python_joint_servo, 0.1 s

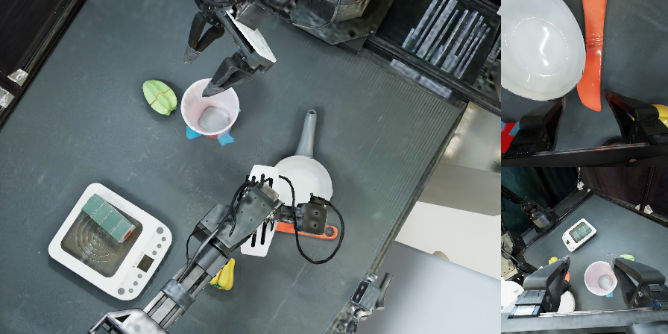R joints -13 -41 54 -30 15 57, 92 -145 253, 31 83 -45, 80 -49 -35, 63. L joints -9 37 -11 0 63 58, -75 -25 13, 0 -2 -100, -37 93 -2, 62. Camera -118 66 1156, 8 -14 -99, -86 -50 0
right.servo_j([-0.225, -0.711, 0.934, -0.519, 0.267, 0.991])
right.gripper.move(0.063)
left.servo_j([-0.157, 0.647, -0.199, 0.007, 1.094, 1.004])
left.gripper.move(0.062)

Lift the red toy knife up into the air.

left.servo_j([-0.157, 0.647, -0.199, 0.007, 1.095, 1.004])
left.gripper.move(0.059)
